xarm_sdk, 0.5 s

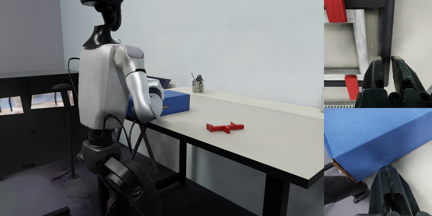R 189 -4 43, 43 71 -55, 85 -52 -1, 0. L 253 354 17, 1 -1 -100, -96 -28 0, 12. Camera -491 -902 317, 62 75 -23, 77 -64 0
right.set_servo_cartesian([189.2, -3.9, 42.7, -178.5, -56.3, 57.3])
right.set_gripper_position(0)
left.set_servo_cartesian([253.0, 354.3, 16.6, -179.8, -0.6, -73.5])
left.set_gripper_position(122)

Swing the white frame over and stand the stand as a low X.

right.set_servo_cartesian([189.3, -3.9, 42.7, -178.4, -56.3, 57.2])
left.set_servo_cartesian([250.1, 353.7, 11.8, -180.9, -0.2, -73.6])
left.set_gripper_position(282)
